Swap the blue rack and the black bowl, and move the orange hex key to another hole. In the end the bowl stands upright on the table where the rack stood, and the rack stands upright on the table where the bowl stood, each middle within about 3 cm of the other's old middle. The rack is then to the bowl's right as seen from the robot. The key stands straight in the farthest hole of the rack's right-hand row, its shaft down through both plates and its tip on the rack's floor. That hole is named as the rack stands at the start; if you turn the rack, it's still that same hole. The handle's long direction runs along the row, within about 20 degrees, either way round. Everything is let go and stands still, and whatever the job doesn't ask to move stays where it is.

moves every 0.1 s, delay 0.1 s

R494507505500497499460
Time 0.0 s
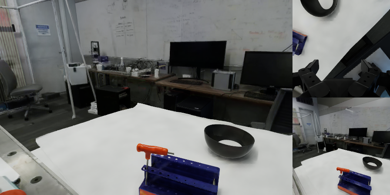C517 R601528340499600500600501500085

R489513511501494499460
R480525519501486498460
R475532524502480496473
R472536525502473495489
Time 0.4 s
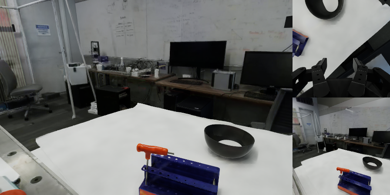C517 R597533345501600502599499511049

R474534524502471494500
R476532522502470494500
R476532522502471494500
R477531521502471495500
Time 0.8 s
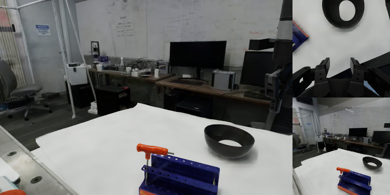C517 R587544354506600507589491545043

R477531520502471495500
R476533521503471494500
R475536522503471494500
R474540524502473494500
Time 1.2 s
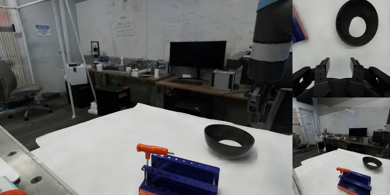C517 R578555363508599514566484573043

R473542524501475495500
R478538519501484496500
R483531514500491498500
R492517507
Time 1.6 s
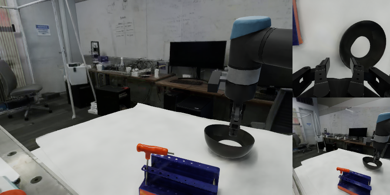C517 R569568371509598519543479588043

R497509502
R500502499
R500502498
R500502498
R500503498
R501502499
R501502499
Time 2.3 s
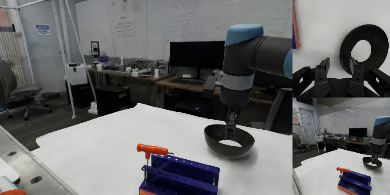C517 R567571373509598519541479589043

hold
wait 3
R502515504499500501500
R504529507497500501500
R505543510497500501500
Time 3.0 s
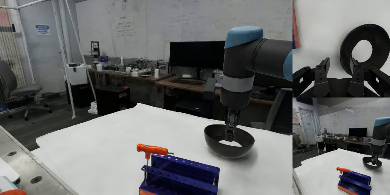C517 R567574373509598518541480589043

R505546509497500501500
R504537507
R503525505
R501511503
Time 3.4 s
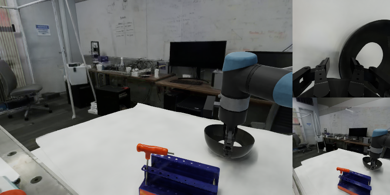C517 R569589376507599515541483589043

R501505501
hold
hold
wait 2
R500500501500501500460
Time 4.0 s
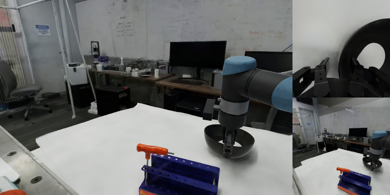C517 R569591376508599515541483589043

R500500501500501500460
R500499501500500500460
R500499500500500500473
R500499500500500500488
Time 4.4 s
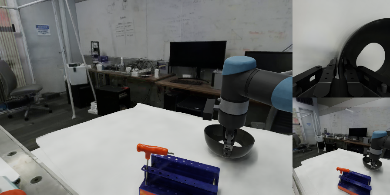C517 R569591376508599515542483589009

R500499500500500500493
R499491500500500500493
R498483501500500500493
R486478504
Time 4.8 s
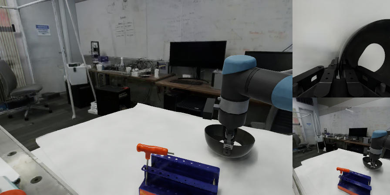C517 R569590376508599515542483589007

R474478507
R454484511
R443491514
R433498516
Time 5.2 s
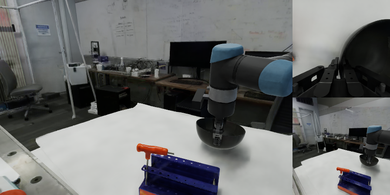C517 R558582379507599515542484589006

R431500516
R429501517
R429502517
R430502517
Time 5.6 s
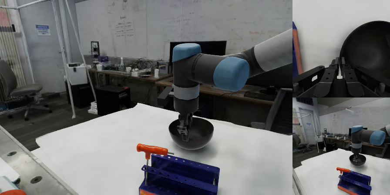C517 R533582386507599515542484589003

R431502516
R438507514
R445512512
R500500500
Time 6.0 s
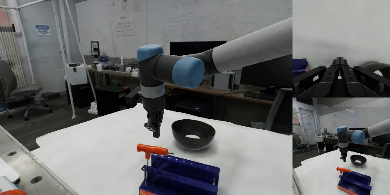C517 R509583392507599515542484589001

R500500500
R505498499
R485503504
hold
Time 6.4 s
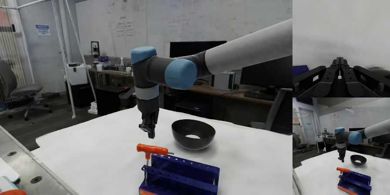C517 R507584393507599515542484589001

hold
hold
R506493498500500500540
R514488497500500501540
R527478495500500501540
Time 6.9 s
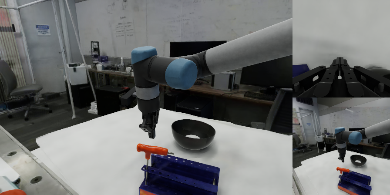C517 R508583392508599515542484589008

R535473494500500500528
R545466493500500500516
R550465492
R550474492
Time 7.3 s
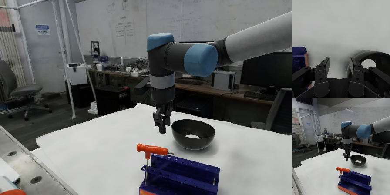C517 R521573390507599515542484589042

R545486493
R534502495
R526510496
R513510498
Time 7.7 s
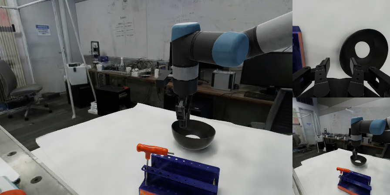C517 R536569387507599515542484589043

R506504499
hold
hold
R502514502
R503529503
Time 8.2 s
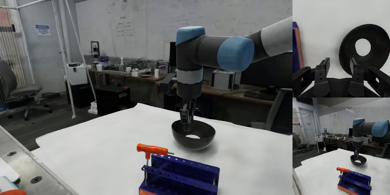C517 R539571387507599515542484589043

R504543505
R503546506
R503537505
R502527503
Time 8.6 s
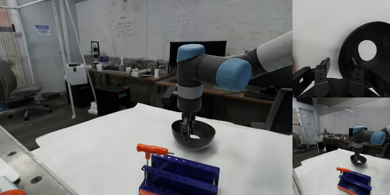C517 R539584389507599515542484589043

R502514501
R501508500
R501504500
R500503500
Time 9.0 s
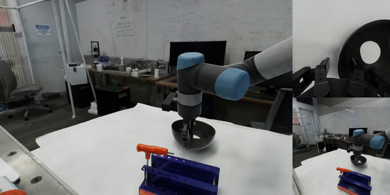C517 R540589390507599515542484589043

R500503500
R500503499
R500502500
R500502500
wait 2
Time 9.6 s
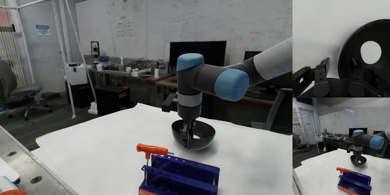C517 R540589390507599515542484589043

hold
hold
R500500500500500500460
R500500500500500500460
R500499500500500500460
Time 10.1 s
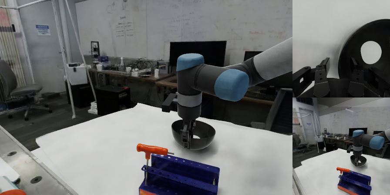C517 R540589390507599515542484589034

R500499500500500500473
R500499500500500500489
R500499500501500500494
R499491500501500500494
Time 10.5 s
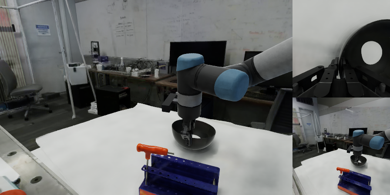C517 R540589390507599515542484589006

R498484500500500500494
R487478501
R477478502
R458483504
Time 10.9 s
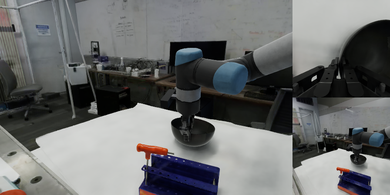C517 R538584390507599514542484589006

R448490505
R437496506
R435499507
R442506506
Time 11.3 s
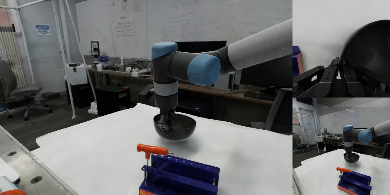C517 R518581392507599514542484589006

R450511505
R469518502
R481521501
R494518500
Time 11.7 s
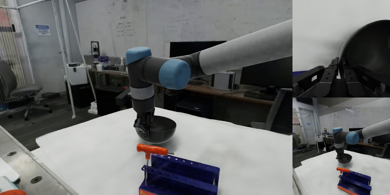C517 R502585394507599514542484589006

R496513500
R499506500
R499504499
R500502499
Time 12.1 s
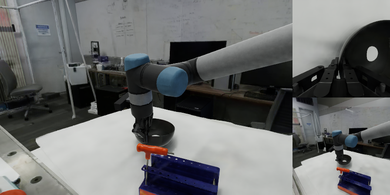C517 R501589394507599515542484589006

R500502499
R500502499
R500502499
R500502499
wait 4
R500500500500500500538
R500500500500500500538
R500500500500500500538
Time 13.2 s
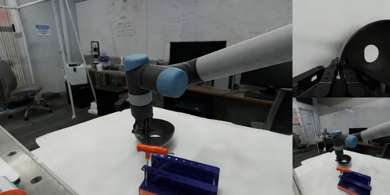C517 R501589394507599515542484589012

R500500500500500500526
R499489499500500500514
R499479498
R499460495
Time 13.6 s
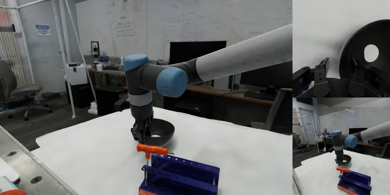C517 R501589394507599515542484589044

R499448493
R506442483499500502500
R514445475497500503500
R526453461495500504500
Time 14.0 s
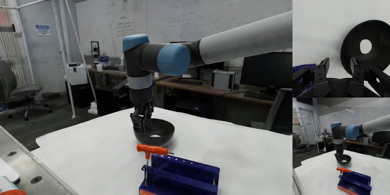C517 R502573389507599513542485590044

R534460453494500504500
R541470446494500504500
R543476446494500504500
R542484448495500503500
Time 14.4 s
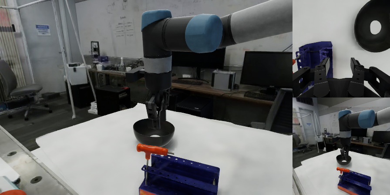C517 R515562371503600504542495591044

R539488452496500503500
R530495463
R522500473
R511500487
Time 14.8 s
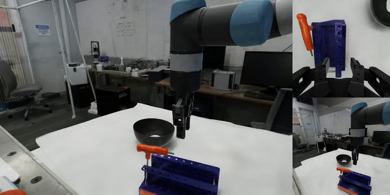C517 R528560354501600499542500591044

R505497495
R500495501
R500495501
R500495501
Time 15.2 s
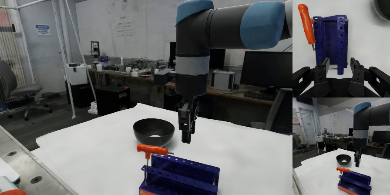C517 R530561352501600499542500591044

R500496501
R500498501
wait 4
R500511500
R500523500
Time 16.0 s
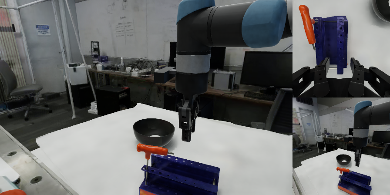C517 R530560352500600500542500591044

R501539500
R502548500500501500500
R502548499
R501542499
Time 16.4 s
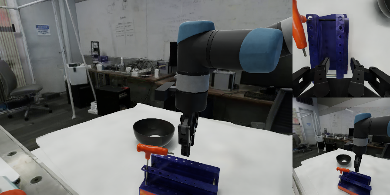C517 R530573352499600501543500590044

R501530499
R501523499
R501512499
R501508499
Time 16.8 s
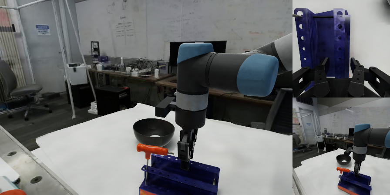C517 R530582352499600501543500590044

R501505499
R501505499
R501504499
R501503499
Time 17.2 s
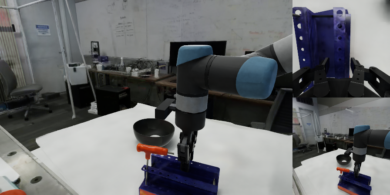C517 R530583352500600501543500590044

R501502499
hold
hold
hold
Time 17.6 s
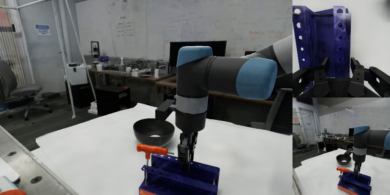C517 R530583352500600500543500590044

R500500500500500500460
R500500500500500500460
R500500500500500500460
R500500500500500500472
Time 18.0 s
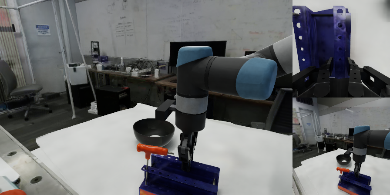C517 R530583352500600500543500590025

R500500500500500500479
R500499500500500500479
R501492500500500500479
R502485501
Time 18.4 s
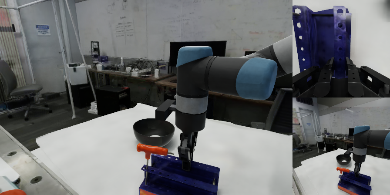C517 R531583352500600500543500590021

R510480509
R516479517
R529483529
R537487535
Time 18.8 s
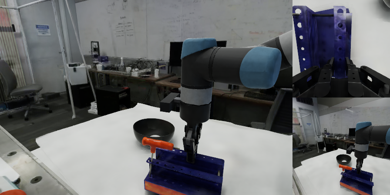C517 R535578355501600500543500590021

R544492541
R544493541
R545495542
R545494542
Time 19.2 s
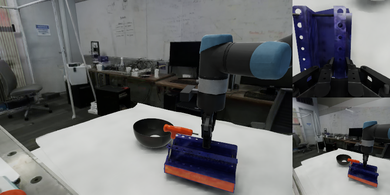C517 R551577370501600499543500590021

R546495542
R546495541
R546495541
R545495541
